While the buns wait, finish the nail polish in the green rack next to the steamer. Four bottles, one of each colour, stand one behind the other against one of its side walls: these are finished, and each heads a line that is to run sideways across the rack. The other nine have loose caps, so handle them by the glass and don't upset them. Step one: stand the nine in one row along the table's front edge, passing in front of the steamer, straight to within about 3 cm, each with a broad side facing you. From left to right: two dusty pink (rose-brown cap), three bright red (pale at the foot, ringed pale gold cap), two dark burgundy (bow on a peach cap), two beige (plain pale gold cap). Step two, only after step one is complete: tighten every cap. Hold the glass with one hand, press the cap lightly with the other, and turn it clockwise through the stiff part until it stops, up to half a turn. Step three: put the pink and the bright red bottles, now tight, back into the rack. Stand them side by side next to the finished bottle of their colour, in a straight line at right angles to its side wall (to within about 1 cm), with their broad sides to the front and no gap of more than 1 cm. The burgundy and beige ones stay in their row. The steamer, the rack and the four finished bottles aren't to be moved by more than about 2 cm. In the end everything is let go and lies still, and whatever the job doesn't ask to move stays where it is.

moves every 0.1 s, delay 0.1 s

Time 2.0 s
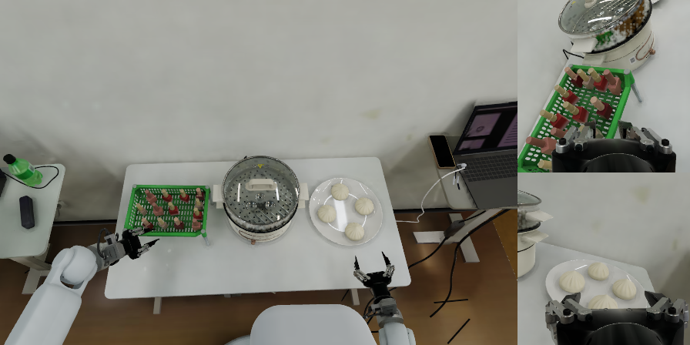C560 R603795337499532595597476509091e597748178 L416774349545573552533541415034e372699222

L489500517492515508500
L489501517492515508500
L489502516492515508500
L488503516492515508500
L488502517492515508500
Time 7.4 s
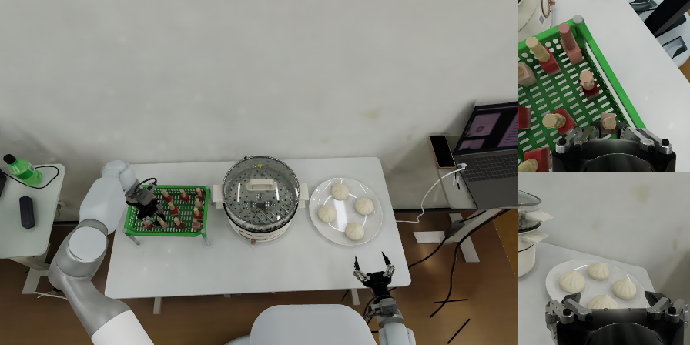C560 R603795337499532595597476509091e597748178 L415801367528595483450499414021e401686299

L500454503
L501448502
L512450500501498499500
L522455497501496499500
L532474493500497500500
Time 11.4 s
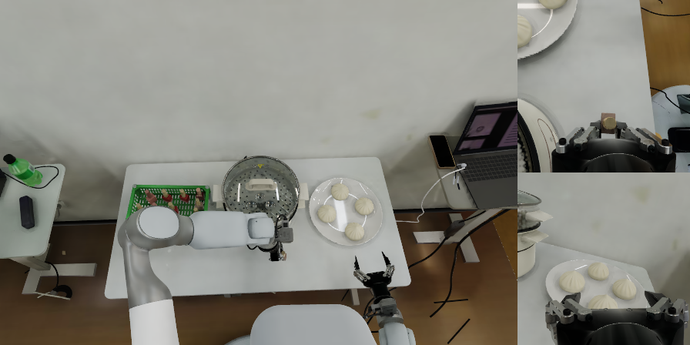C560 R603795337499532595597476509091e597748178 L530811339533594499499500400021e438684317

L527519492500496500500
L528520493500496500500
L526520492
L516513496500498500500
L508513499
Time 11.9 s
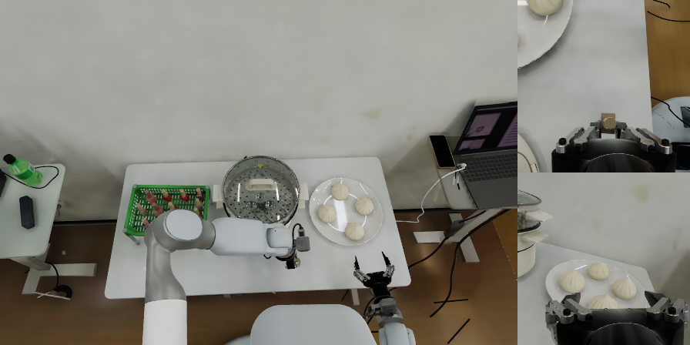C560 R603795337499532595597476509091e597748178 L542820335533594501504500400021e449693320

L504515500e512506501
L504516499e513505500
L501514501
L501511501
L501509500
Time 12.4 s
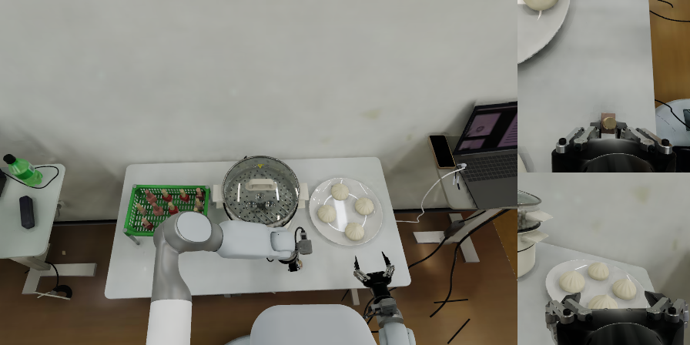C560 R603795337499532595597476509091e597748178 L544827335533594501505500400021e453697320

L502508501
L502508501
L502508500
L502507500
L501504501
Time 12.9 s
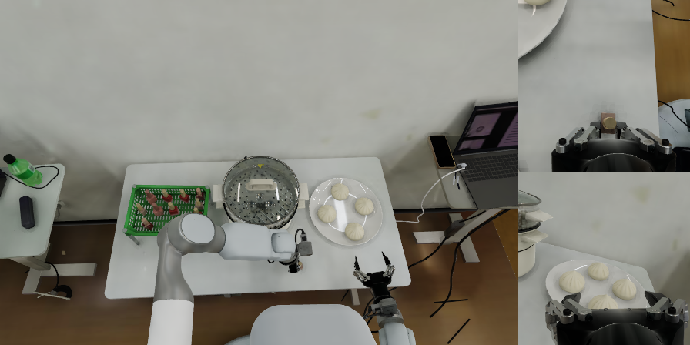C560 R603795337499532595597476509091e597748178 L545831335533594501505500400021e455699320

hold
hold
hold
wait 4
L499501499500500500518
L499501499500500500518
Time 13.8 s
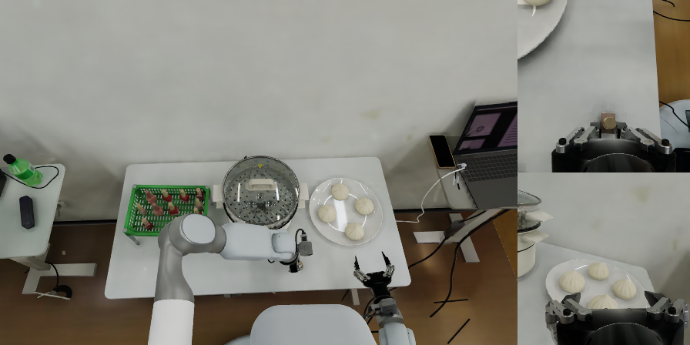C560 R603795337499532595597476509091e597748178 L546831335533594502505500400022e455700320

L500501500500500500514
hold
hold
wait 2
L489484499
L478467499
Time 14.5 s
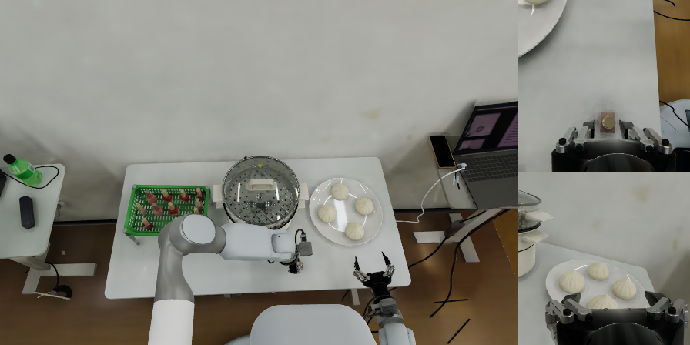C560 R603795337499532595597476509091e597748178 L545831334533594501505500400038e454699320

L469459505500497500500
L468459505500496500500
L464466508500489500500
L464471511500483500500
L465478510499483500500e473473490
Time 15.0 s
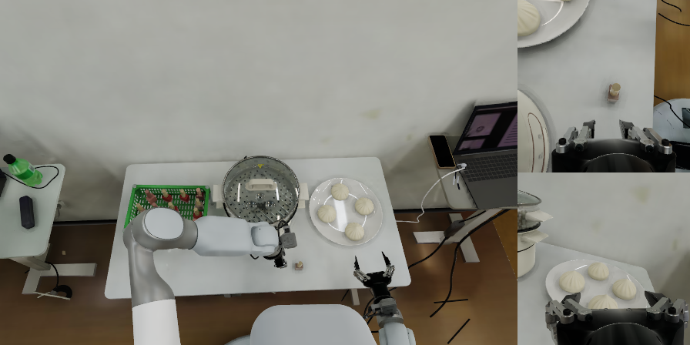C560 R603795337499532595597476509091e597748178 L528814337532594505517499402038e437686317

L469480509499485500500e482470491
L473485511500489501500
L473486510500488501500
L470485510500486501500e487476490
L474486509500488500500e494472491
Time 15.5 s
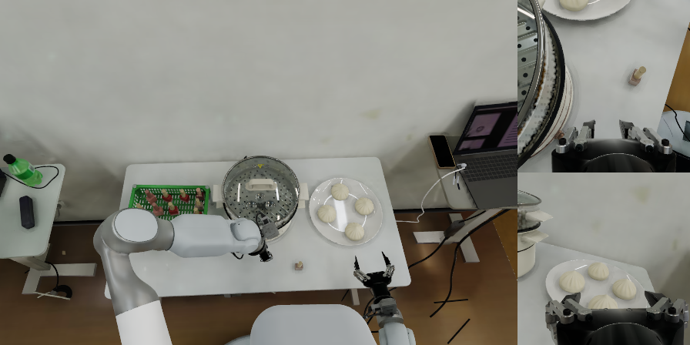C560 R603795337499532595597476509091e597748178 L513806342530595512542498409038e426676312

L473486512500488501500
L469485512499486501500
L473486510500488500500
L473487509500488500500e493477489
L471486509499486500500e495474488
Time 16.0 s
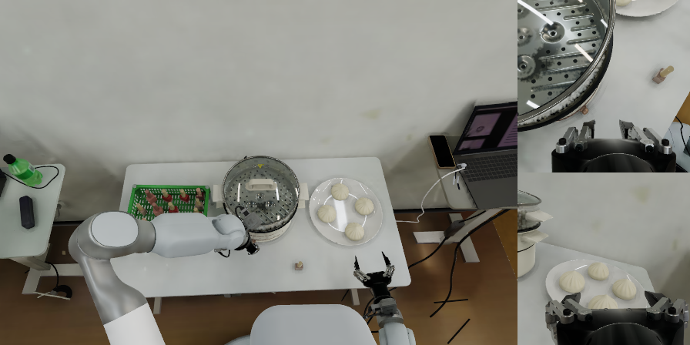C560 R603795337499532595597476509091e597748178 L499799346527595517562497421038e419667307

L472486511500488501500
L472487511500487501500
L470486510500486501500
L473487509500488501500e493483488
L473488509500488500500e495482488
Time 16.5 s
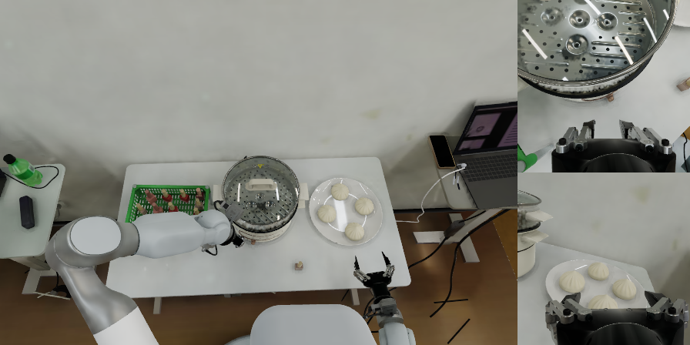C560 R603795337499532595597476509091e597748178 L485793351521595522579497439038e413659301

L469487511500486500500
L471488510500487500500
L473488509500488500500
L469488509499486501500e493488488
L472490509499488501500e497487490
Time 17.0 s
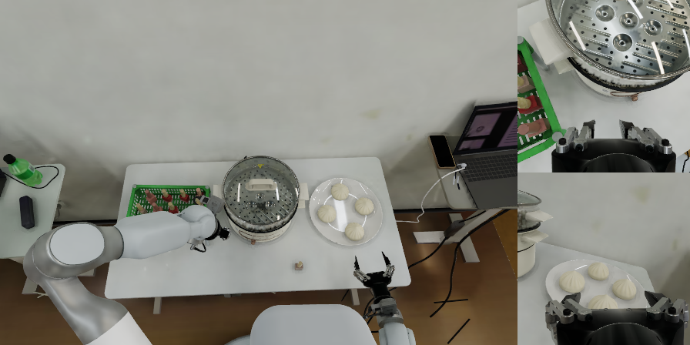C560 R603795337499532595597476509091e597748178 L470788354516595525591496458038e409654294

L471490512500488501500
L467491512500485500500
L471492511501487500500
L471494511500488500500
L468494512500486500500
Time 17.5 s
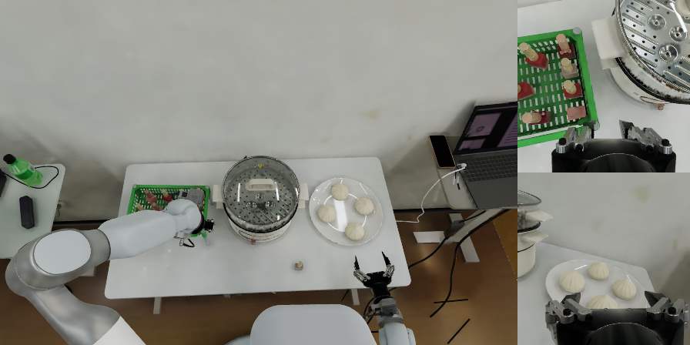C560 R603795337499532595597476509091e597748178 L456784358509596527598496480038e405651289

L469495512500487501500
L471496511500487500500
L467496512500486500500
L469497511500487501500
L471497511500487500500e487510493
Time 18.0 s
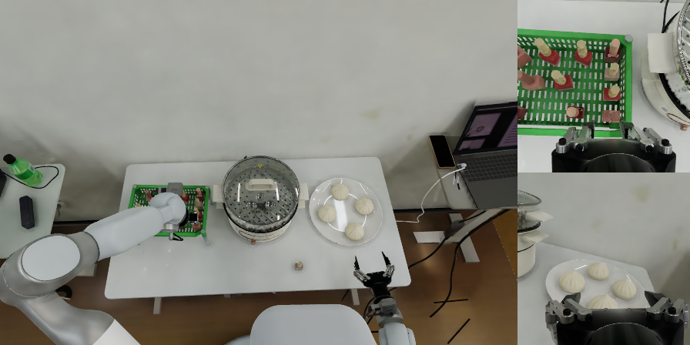C560 R603795337499532595597476509091e597748178 L440783362502596527600497504038e401652286

L468497512500486500500e483514492
L472498510499487500500
L473498510499488500500
L469497511500486500500e486514494
L470499509500487500500e483518493
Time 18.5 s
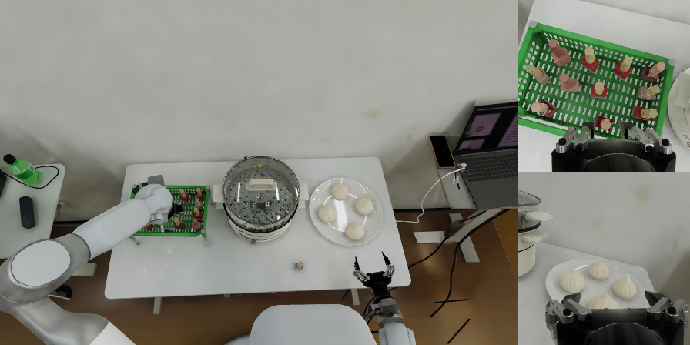C560 R603795337499532595597476509091e597748178 L425782367494596526596498527038e396656283

L473499510500487499500
L470497512500486499500
L471497511500488500500e480532491
L473499510500487499500e480538492
L474499511500487499500
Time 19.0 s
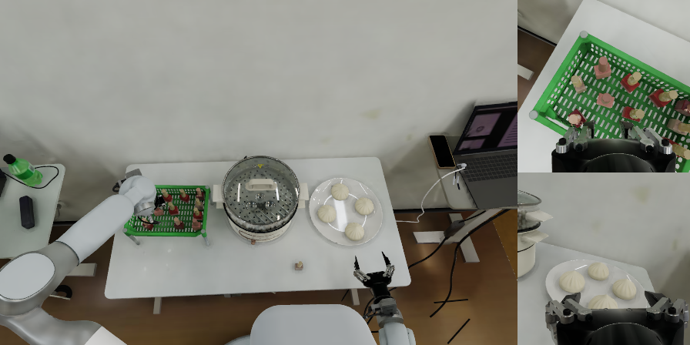C560 R603795337499532595597476509091e597748178 L409781371488596524588499548038e388667280

L474499511500487499500
L486499507500493499500e493522498
L489499505500495499500
L488499504500495499500
L486499505500495500500
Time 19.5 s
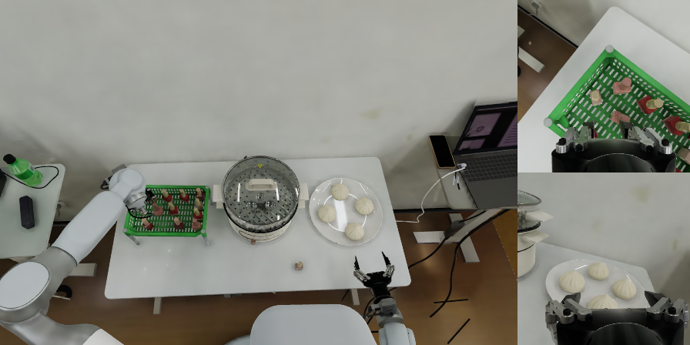C560 R603795337499532595597476509091e597748178 L399781374485597521579499561038e384678278

L488499504500496500500e497515499
L491499503500497500500e496516498
L494500503500497499500
L494500503
L493499502500498499500
